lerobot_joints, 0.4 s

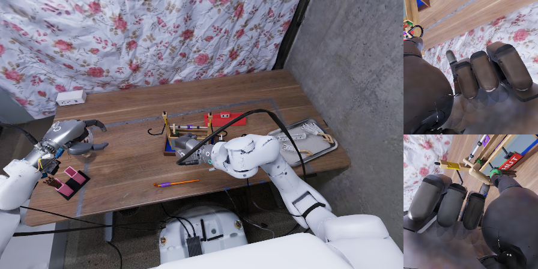R joints -39 -23 -26 -141 -65 62 76, 419 6 236, 70 -21 -68, -35 -94 -7, 7, tips -40 -147 232, -40 -164 235, -20 -140 138, -1 -141 133, 16 -150 128. L joints 86 54 -36 -119 12 -17 -24, 481 302 299, 26 -36 -90, 96 11 24, 41, tips -87 137 214, -87 191 219, -43 153 124, -25 150 119, -9 162 112. Camera 41 38 878, 56 -10 -83, -18 -98 0
{"right_j1.pos": -39.1, "right_j2.pos": -22.6, "right_j3.pos": -25.7, "right_j4.pos": -141.3, "right_j5.pos": -65.2, "right_j6.pos": 62.4, "right_j7.pos": 76.3, "right_grip.pos": 7, "right_thumb_x.pos": -40.3, "right_thumb_y.pos": -146.9, "right_thumb_z.pos": 231.8, "right_index_x.pos": -40.5, "right_index_y.pos": -163.6, "right_index_z.pos": 235.0, "right_middle_x.pos": -19.6, "right_middle_y.pos": -139.8, "right_middle_z.pos": 138.1, "right_ring_x.pos": -0.9, "right_ring_y.pos": -141.5, "right_ring_z.pos": 132.6, "right_little_x.pos": 15.9, "right_little_y.pos": -149.6, "right_little_z.pos": 128.3, "left_j1.pos": 86.3, "left_j2.pos": 54.4, "left_j3.pos": -36.0, "left_j4.pos": -118.9, "left_j5.pos": 12.4, "left_j6.pos": -17.4, "left_j7.pos": -24.2, "left_grip.pos": 43, "left_thumb_x.pos": -87.4, "left_thumb_y.pos": 136.9, "left_thumb_z.pos": 213.7, "left_index_x.pos": -87.3, "left_index_y.pos": 190.8, "left_index_z.pos": 218.5, "left_middle_x.pos": -43.0, "left_middle_y.pos": 152.8, "left_middle_z.pos": 124.5, "left_ring_x.pos": -25.1, "left_ring_y.pos": 150.2, "left_ring_z.pos": 118.7, "left_little_x.pos": -8.7, "left_little_y.pos": 161.9, "left_little_z.pos": 111.6}

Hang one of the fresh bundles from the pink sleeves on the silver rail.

{"right_j1.pos": -39.8, "right_j2.pos": -21.3, "right_j3.pos": -24.6, "right_j4.pos": -142.7, "right_j5.pos": -73.0, "right_j6.pos": 66.5, "right_j7.pos": 77.6, "right_grip.pos": 0, "right_thumb_x.pos": -40.2, "right_thumb_y.pos": -146.9, "right_thumb_z.pos": 231.7, "right_index_x.pos": -40.4, "right_index_y.pos": -163.4, "right_index_z.pos": 234.9, "right_middle_x.pos": -19.6, "right_middle_y.pos": -139.9, "right_middle_z.pos": 138.0, "right_ring_x.pos": -0.8, "right_ring_y.pos": -141.4, "right_ring_z.pos": 132.8, "right_little_x.pos": 15.9, "right_little_y.pos": -149.6, "right_little_z.pos": 128.3, "left_j1.pos": 86.3, "left_j2.pos": 54.4, "left_j3.pos": -36.0, "left_j4.pos": -118.9, "left_j5.pos": 12.4, "left_j6.pos": -17.4, "left_j7.pos": -24.2, "left_grip.pos": 45, "left_thumb_x.pos": -87.3, "left_thumb_y.pos": 137.1, "left_thumb_z.pos": 213.6, "left_index_x.pos": -87.1, "left_index_y.pos": 190.5, "left_index_z.pos": 218.5, "left_middle_x.pos": -43.0, "left_middle_y.pos": 152.8, "left_middle_z.pos": 124.5, "left_ring_x.pos": -25.1, "left_ring_y.pos": 150.2, "left_ring_z.pos": 118.7, "left_little_x.pos": -8.7, "left_little_y.pos": 161.9, "left_little_z.pos": 111.6}
